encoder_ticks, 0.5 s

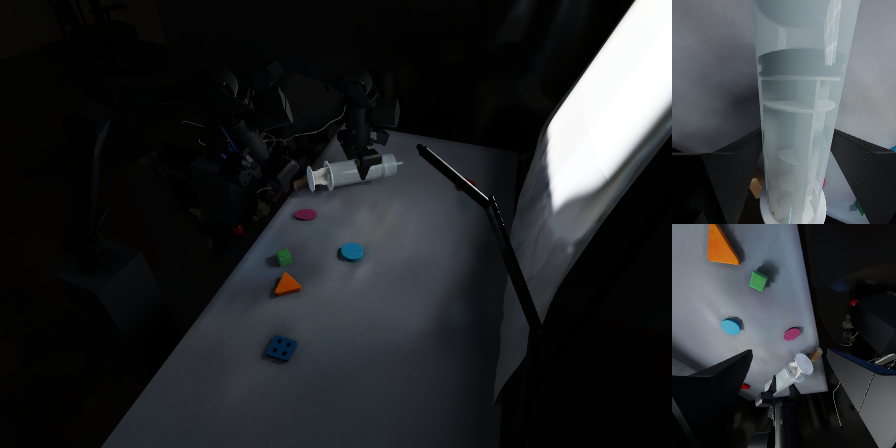R joints 28 113 111 -73 -13 137, 366 -14 186, 13 32 -94, -95 31 -3, 86. L joints 4 135 123 -74 4 -39, 471 267 67, 5 -6 -100, 67 -74 8, 63. Camera 778 -620 698, -29 69 -67, 92 39 0
2362,3337,3315,1221,1904,3608,86,2090,3589,3444,1202,2091,1606,63

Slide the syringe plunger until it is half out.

2397,3375,3342,1241,1896,3720,86,2056,3529,3367,1253,2099,1532,22
